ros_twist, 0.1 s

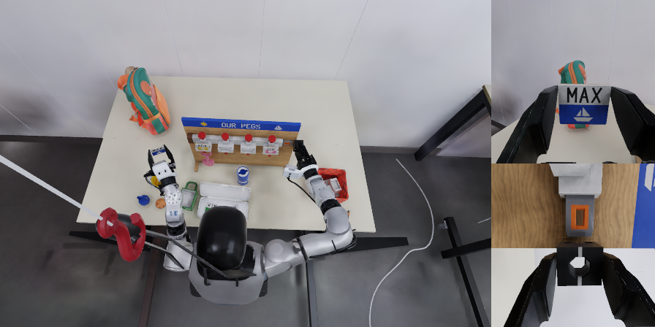R 408 -224 219, 94 34 0, -1 1 100, 36. L 346 271 258, 88 41 23, 42 -91 0, 47. Camera -107 -45 1069, 46 1 -89, 4 -100 1

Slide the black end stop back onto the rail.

right_twist: {linear: {x: 0.003, y: -0.006, z: 0.000}, angular: {x: 0.00, y: 0.00, z: 0.00}}
right_gripper: {position: 0.000}
left_twist: {linear: {x: 0.000, y: 0.000, z: 0.000}, angular: {x: 0.00, y: 0.00, z: 0.00}}
left_gripper: {position: 0.002}
